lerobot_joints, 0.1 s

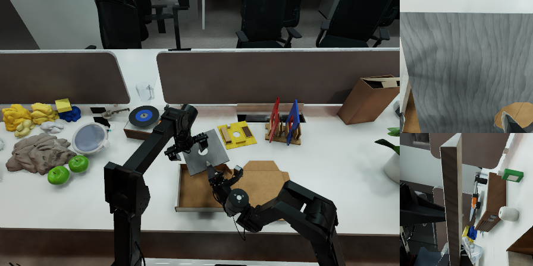R joints 54 124 47 81 28 76, 357 62 143, 89 45 8, 15 -13 -98, 6. L joints -21 115 110 -72 3 -42, 403 135 151, 14 -14 -98, 34 -92 18, 79. Camera -66 76 819, 66 3 -75, 2 -100 -2
{"right_j1.pos": 53.8, "right_j2.pos": 123.7, "right_j3.pos": 47.0, "right_j4.pos": 80.8, "right_j5.pos": 28.1, "right_j6.pos": 75.5, "right_grip.pos": 7, "left_j1.pos": -21.2, "left_j2.pos": 115.1, "left_j3.pos": 110.4, "left_j4.pos": -72.0, "left_j5.pos": 3.3, "left_j6.pos": -41.6, "left_grip.pos": 92}

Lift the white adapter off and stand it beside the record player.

{"right_j1.pos": 53.8, "right_j2.pos": 123.7, "right_j3.pos": 47.0, "right_j4.pos": 80.8, "right_j5.pos": 28.1, "right_j6.pos": 75.5, "right_grip.pos": 0, "left_j1.pos": -21.4, "left_j2.pos": 115.2, "left_j3.pos": 109.7, "left_j4.pos": -70.5, "left_j5.pos": 3.1, "left_j6.pos": -41.7, "left_grip.pos": 93}
